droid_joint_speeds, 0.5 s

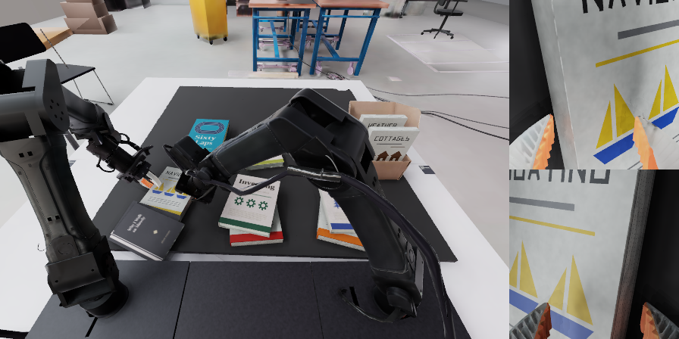R joints 64 129 85 -10 1 68, 284 184 31, 33 49 -81, -7 -84 -54, 46. L joints 21 121 76 -60 33 42, 322 307 31, -5 -58 -81, -28 -77 57, 41. Camera -132 -9 539, 72 0 -70, 0 -100 0

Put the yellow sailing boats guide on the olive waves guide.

[0.01, -0.01, 0.02, 0.11, -0.02, 0.00, 0.48, -0.04, 0.00, -0.02, -0.06, 0.05, 0.00, 0.55]
